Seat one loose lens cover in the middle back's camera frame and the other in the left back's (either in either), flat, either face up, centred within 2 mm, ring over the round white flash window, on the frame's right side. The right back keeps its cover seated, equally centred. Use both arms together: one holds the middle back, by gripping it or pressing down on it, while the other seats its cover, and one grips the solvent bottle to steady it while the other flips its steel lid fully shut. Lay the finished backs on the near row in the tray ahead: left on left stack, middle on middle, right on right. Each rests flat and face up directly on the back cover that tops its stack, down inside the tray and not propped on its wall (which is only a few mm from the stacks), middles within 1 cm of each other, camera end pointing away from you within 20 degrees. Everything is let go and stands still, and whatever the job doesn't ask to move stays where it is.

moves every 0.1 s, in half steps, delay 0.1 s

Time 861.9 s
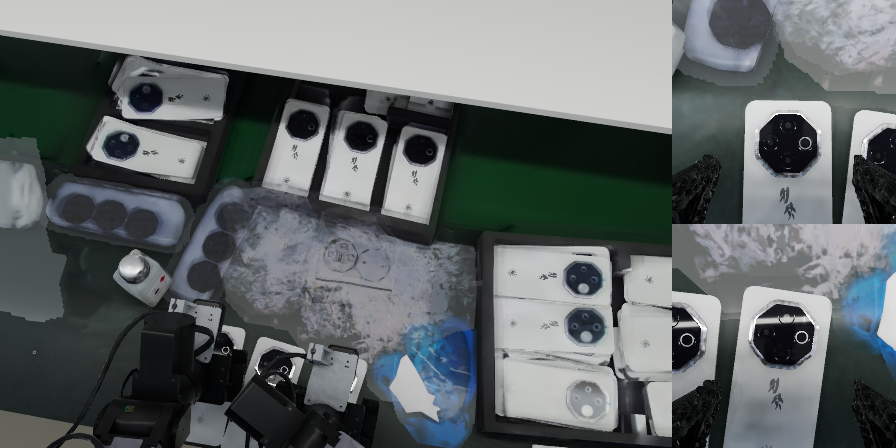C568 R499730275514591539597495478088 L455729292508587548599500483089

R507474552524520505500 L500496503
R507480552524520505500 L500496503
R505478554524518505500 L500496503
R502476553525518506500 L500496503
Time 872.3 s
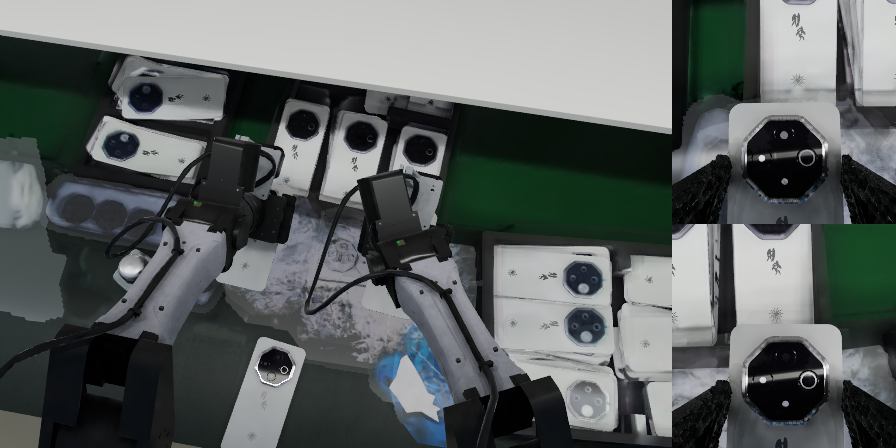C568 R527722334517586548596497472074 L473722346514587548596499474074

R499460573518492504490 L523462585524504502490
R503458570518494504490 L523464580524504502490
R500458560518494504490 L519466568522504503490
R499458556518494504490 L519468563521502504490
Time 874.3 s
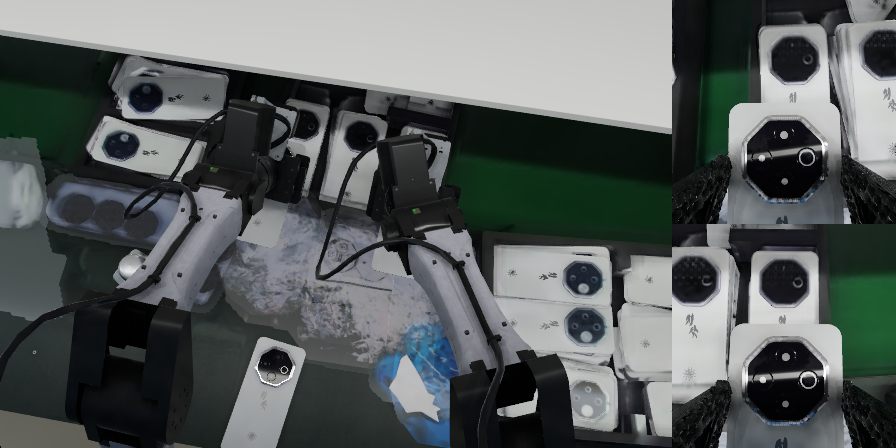C568 R529717348513582556597501476074 L478717362515581557596503471074

hold
hold
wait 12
R506504525 L511506524
R513508555 L523508550499498498490
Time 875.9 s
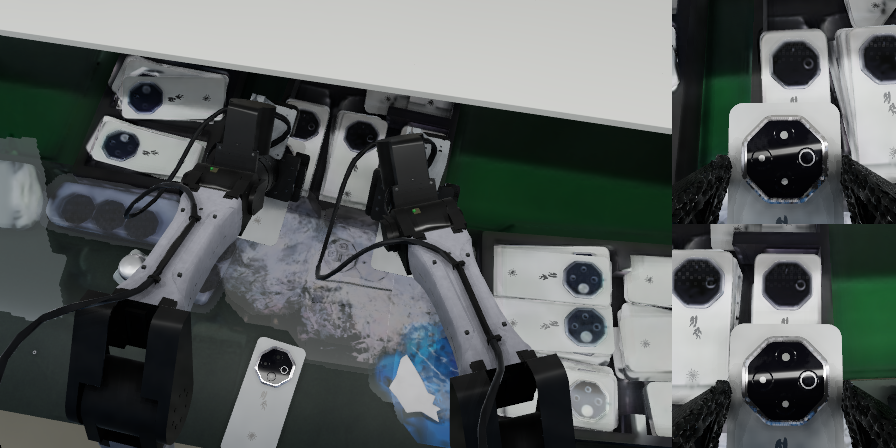C568 R529717348512582556597502477074 L478717362515580558596504471074

R520512580 L533510575
R522524583493500498490 L540512577
R518534554488498497490 L533512555
R514538542485496496490 L529516546493496500490
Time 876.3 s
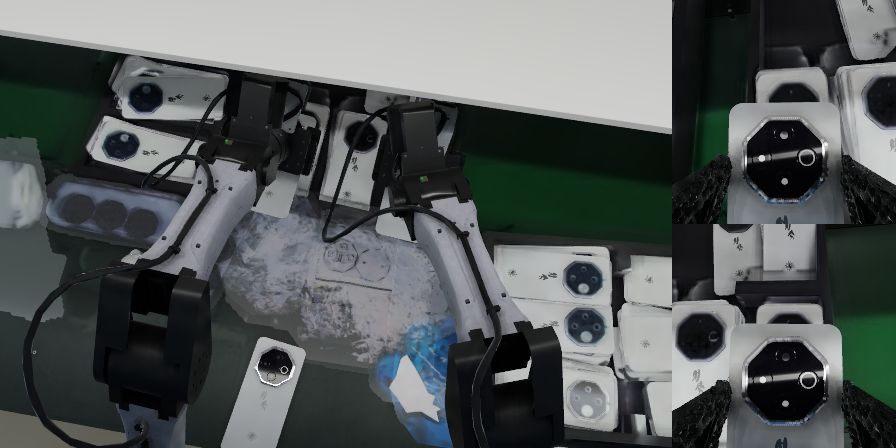C568 R532716363512578561597504475074 L483718375516578560595504470074

R511538532485496496490 L523518538493494500490
R510534530486496498490 L519518536493494500490
R510544517486498498490 L514530522491494502490
R508552504485498496490 L511536512490494500490
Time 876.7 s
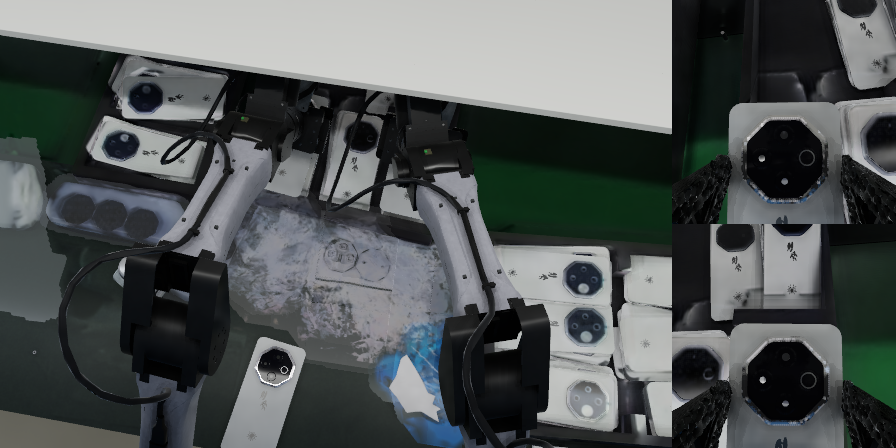C568 R534717372512579561597504476074 L487719383516578561595504470074

R505554496485498496490 L508536504491494502490
R502552493486496498490 L504534499493496500490
R501546492489498498490 L503526498493496500490
R501540492492498499490 L503520498496496501490
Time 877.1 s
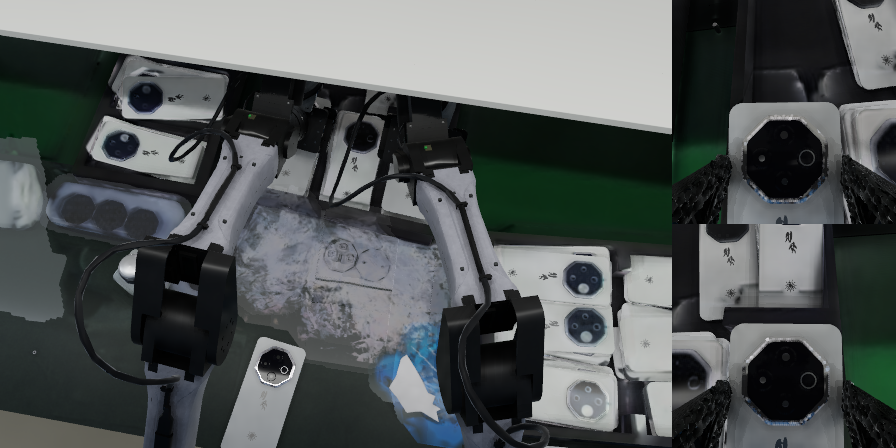C568 R534722373512580559597503476074 L488723385515579559596503471074

R501540492492498499490 L503524498
R501544492492498499490 L503526498
R502548493492498499490 L503530498
R502550493492498499490 L504534499
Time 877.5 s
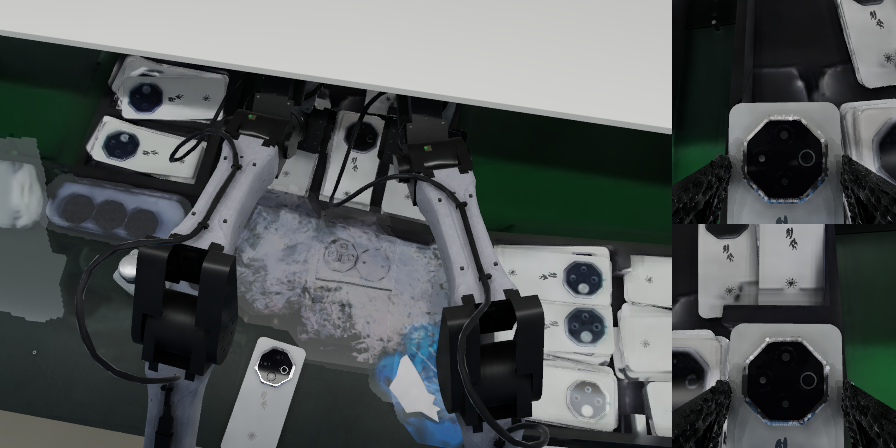C568 R534722373512580558597503476074 L488724385515579559596503471074

R501548494492498499490 L504532499
R502546493493500498490 L503528498
R502542493493500498490 L503524498
R501538494493500498490 L504520499
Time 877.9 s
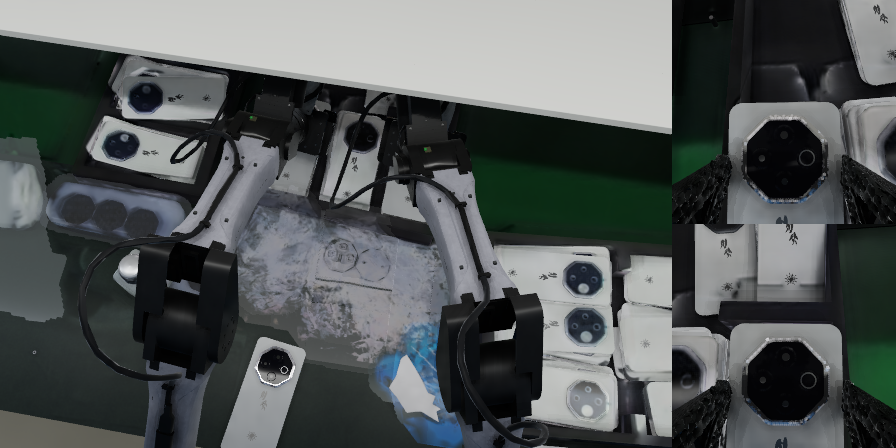C568 R534724373512581558597503476074 L488725385515580559596503471074

R502534496493500498490 L504520499
R502534496493500498490 L503518498
R502528496 L502514499
R502514499 L500506500
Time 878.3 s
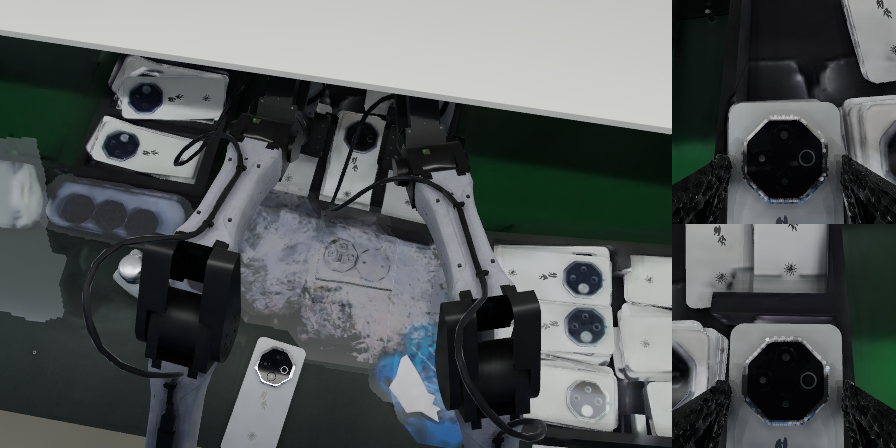C568 R534728372512582556597502476074 L488727384515580558596503472074

hold
R501494502
R501494502
R501494502
R501494502
R501494502
R500496500
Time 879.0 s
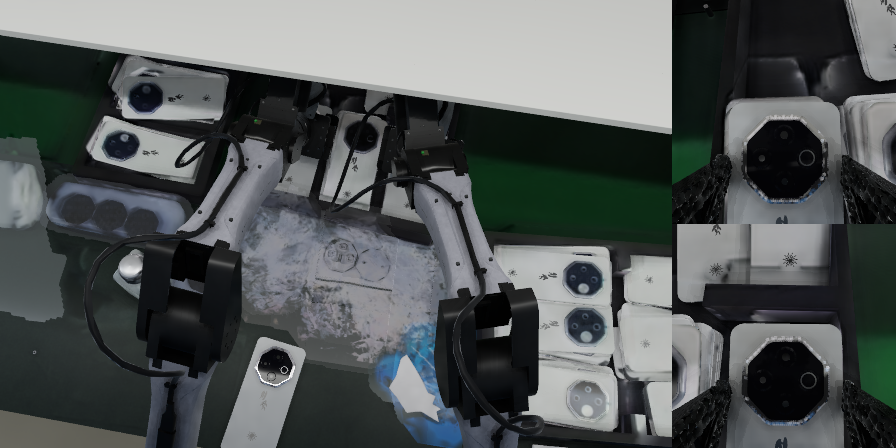C568 R534729372512583555597501477074 L488728384514580558596503472074

hold
hold
hold
R500502497500500500514 L498498501500500500514
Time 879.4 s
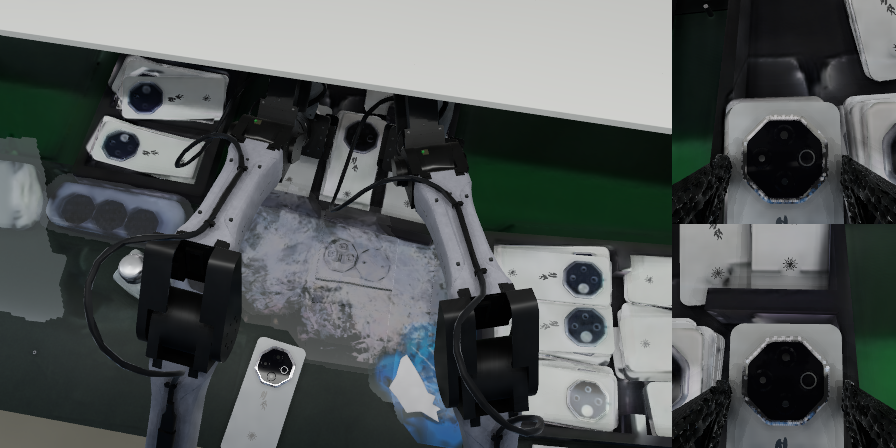C568 R534729372512582556597501476074 L488728384514580558596503472074

R500500497500500500512 L498498501500500500513
R500502497500500500509 L498498501500500500509
L498496501
L500494503
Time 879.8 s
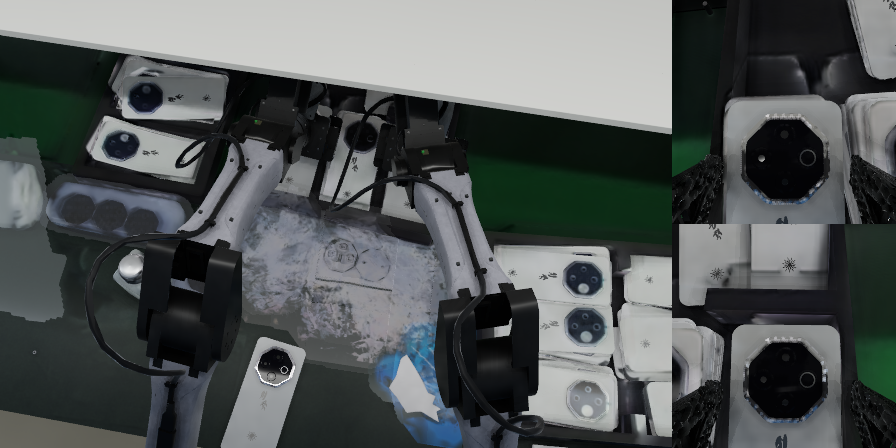C568 R534728372512582556597501476085 L488729384514581558596503472085

L500492503
L498494501
hold
R498488501 L498494497
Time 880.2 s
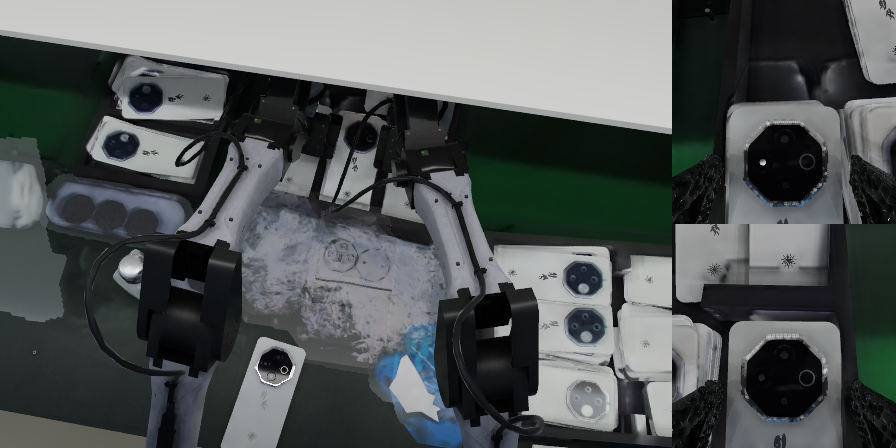C568 R535729372513582555597501476085 L488728385514580558596503472085

R498482501 L498488497
R498476501 L498482497
R498472501 L499480496
R503446488 L496462478
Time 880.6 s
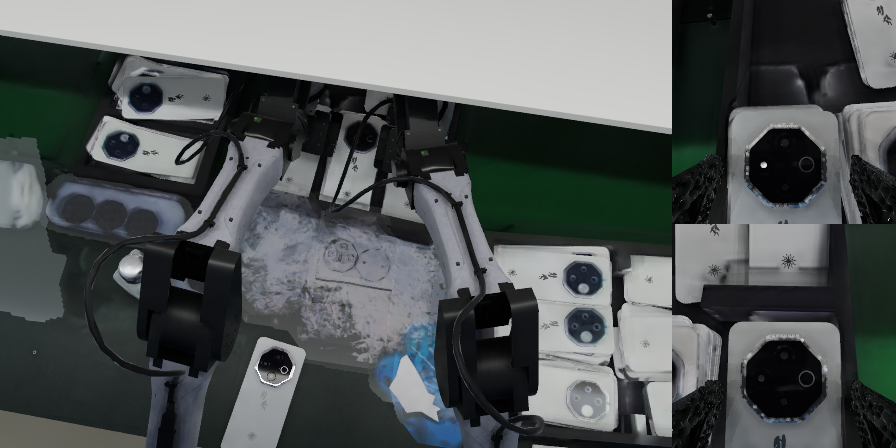C568 R535729372513582555597501476085 L489726386514579559596503472085

R506420475 L493442460
R515414446 L490444433493500500500
R521414424 L489440408
R528422414 L491436397
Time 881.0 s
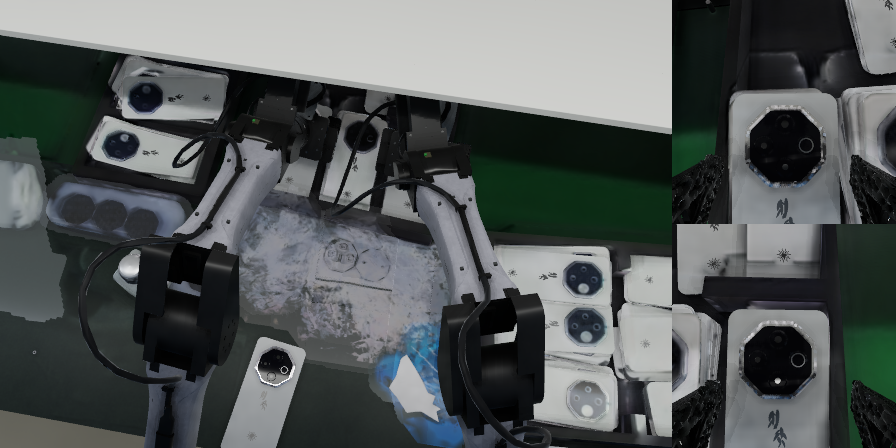C568 R535726366513584553597500476085 L487727380513582555596503472085

R519434456508500501500 L500436433505502496500
R518444464511500502500 L503442443509502496500
R519452458512498503500 L501450442511500494500
R523458430510498503500 L495462414506500495500
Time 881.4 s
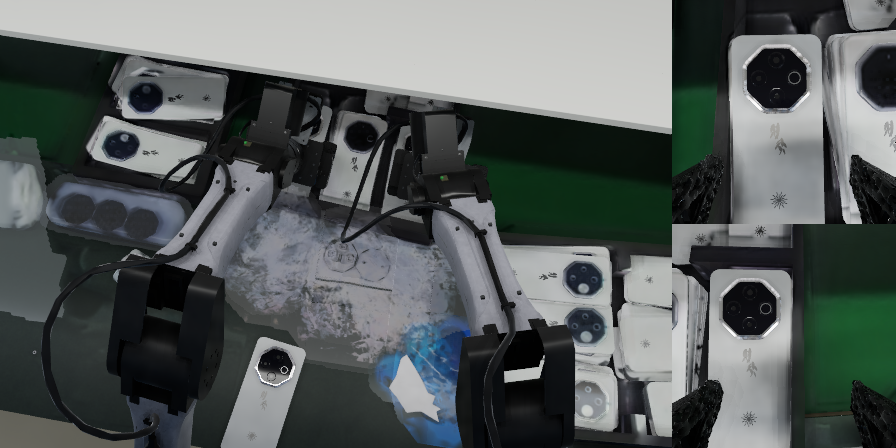C568 R539721355514585551597498476085 L485724367513584552596503471085

R519448458512500503500 L500454440509500496500
R515438466516500505500 L502446446512500496500
R514444462516498505500 L501450442514500495500
R519454436511498504500 L496460418509500496500
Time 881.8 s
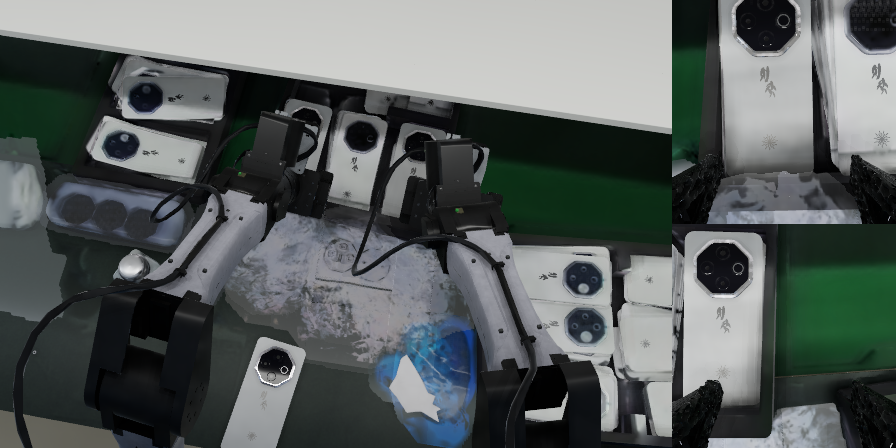C568 R543719343515585550597497475085 L484724356513585550596502471085

R513456458511498504500 L499460438509500496500
R511454464514498505500 L500460443509500496500
R510458463514496505500 L498464437509498496500
R514464445509496506500 L493472413505498496500
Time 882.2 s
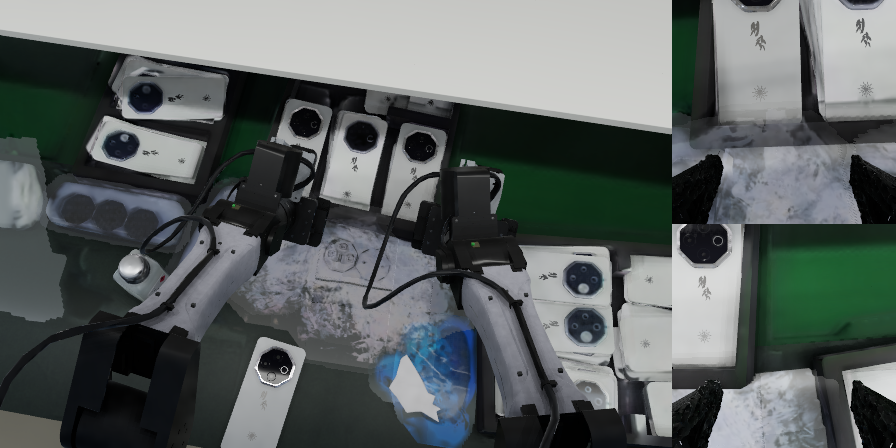C568 R547717333516585551597497474085 L483724345514586550595502470085

R509462466509496506500 L497468435508498497500
R505460476512496506500 L496468438509498496500
R502466476511496504500 L494472432508498497500
R504472462508496504500 L491480412
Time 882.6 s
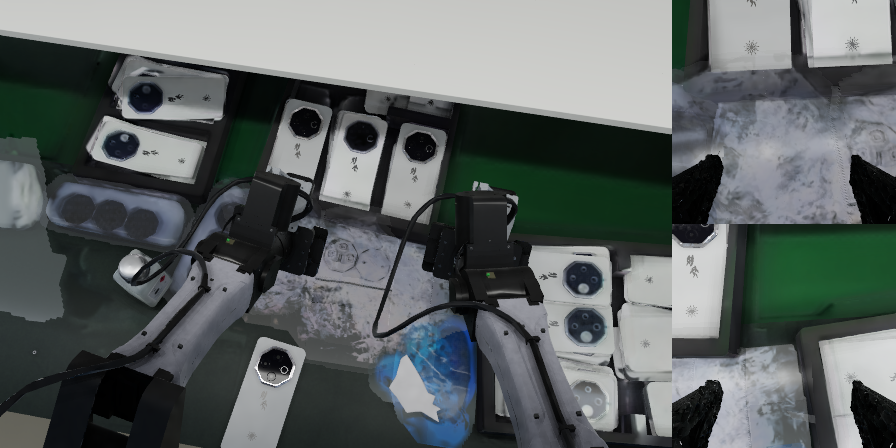C568 R550715325516584551597497475085 L482723334514586549595502470085

R503470478508498504500 L494476435505500496500
R500468487509498506500 L494478435505500496505
R500472490509498506500 L491482427505498496505
R501476484506496505500 L488490404500498497500
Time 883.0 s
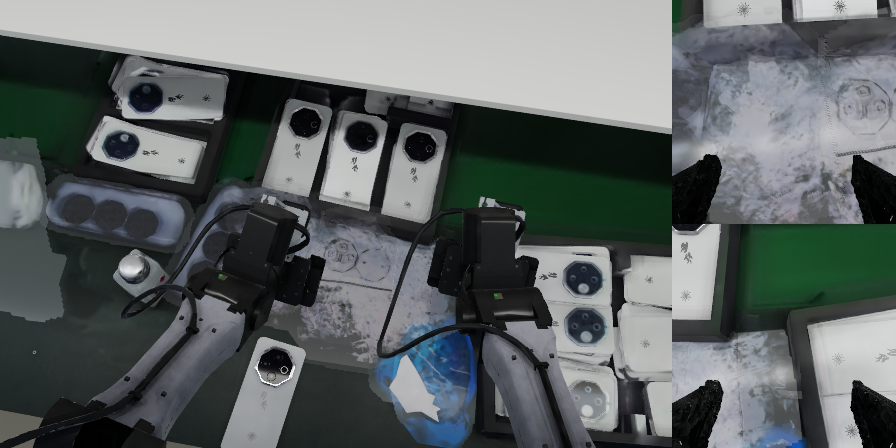C568 R551714320517584552597497474085 L481722323514586549595502470089

R498476491506496505500 L492488429
R496474498508496507500 L489490428
R495478496506496505500 L485498416497498500500
R496480495506498505500 L481504394
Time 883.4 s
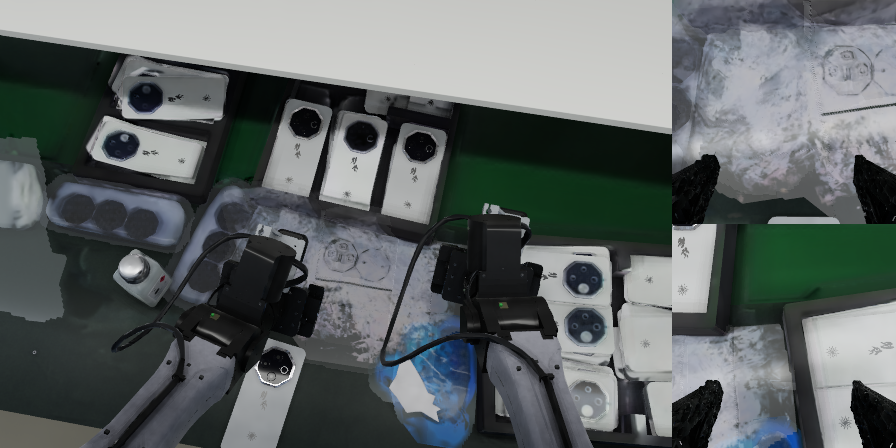C568 R552714318516584552597497475085 L481721313515585550595501469090

R496478498506498505500 L483500420
R496478501506498505500 L480506420494498502500
R494478502506498505500 L479512418492496503500
R494478502506498505500 L477516410491498504500
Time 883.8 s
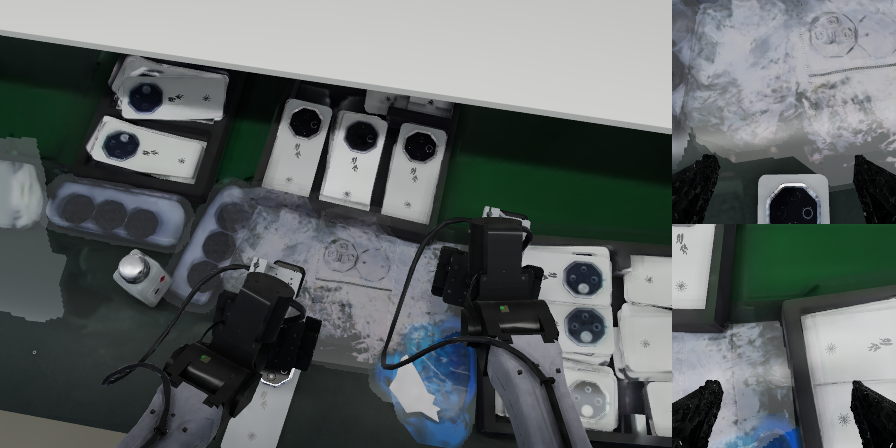C568 R552714317516584552597497475085 L481721302517585550595500468090

R494478502506498505500 L478512427492496503500
R496482501506498505500 L477520440492496503500
R497490502 L478528447494496505500
R497498500 L479532446494496505500
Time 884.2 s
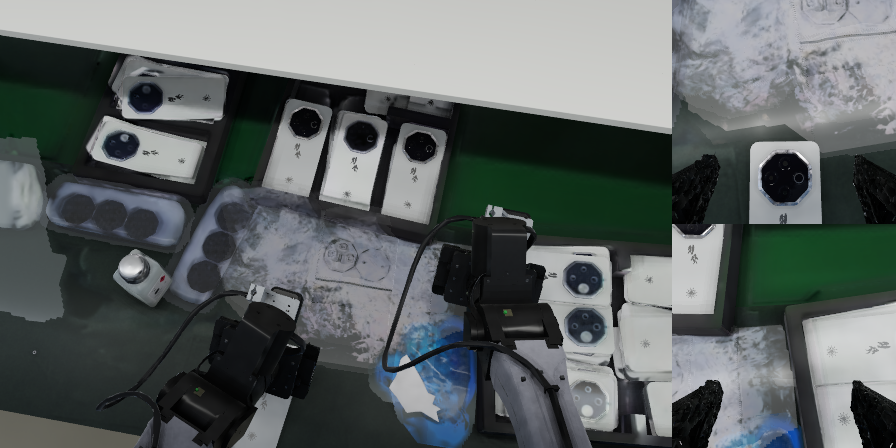C568 R552711318515583554597499475085 L480721294517586549595500468090

L480526453495496504500
L481520462
L482514469
L485516474
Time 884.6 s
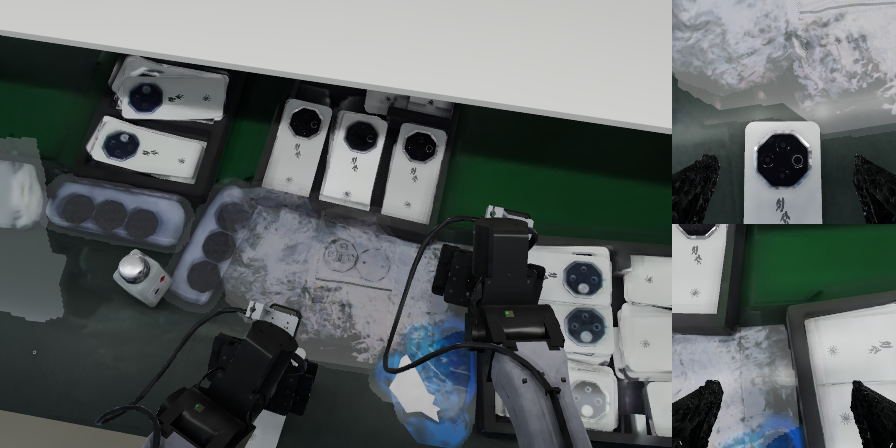C568 R551711317514583554597500476085 L479724290516587547595500469090

L485520476
L485526476
L487524480
L490516487
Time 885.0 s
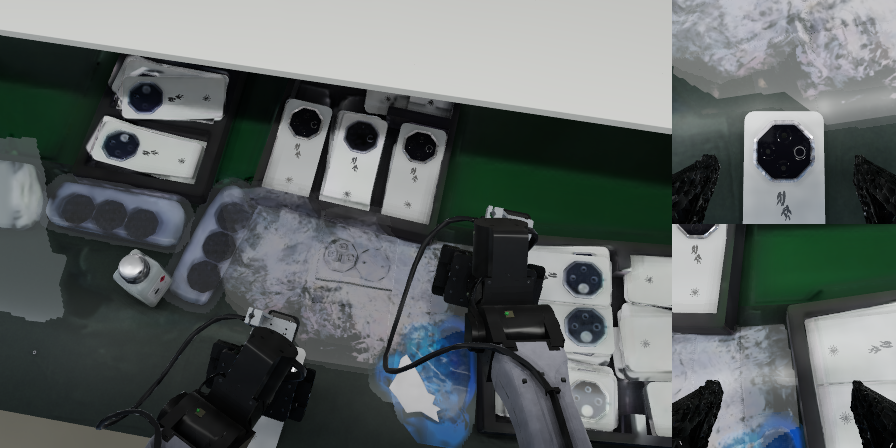C568 R551711317514583554597500476085 L478727288514588546595500469090

L494508492
L495504494
L494506492
L493506490
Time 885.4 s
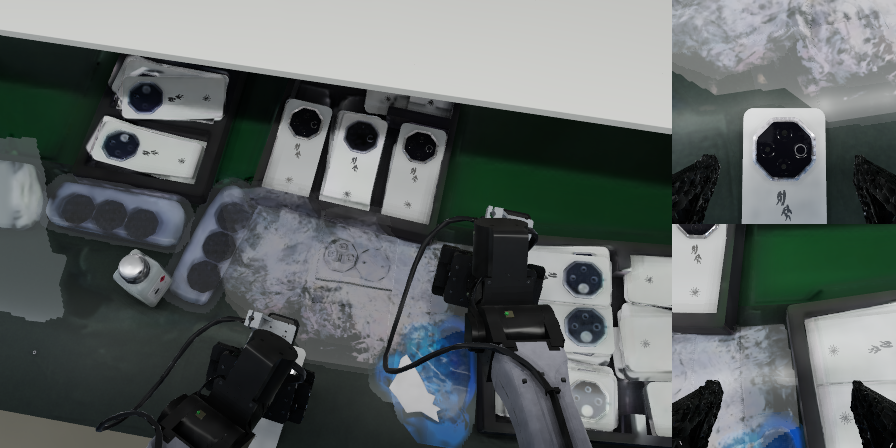C568 R551711317514583554597500476085 L478728287514588546595500469090

L493506490
L494502492
L499496498
L500496500
